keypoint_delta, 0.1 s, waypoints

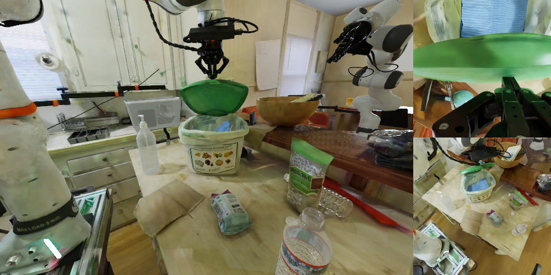R 25 -4 656, 2 97 25, -99 -2 13, 0. Camera 381, -1 34 94, 100 4 0

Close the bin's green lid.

R495536462506501491496502491
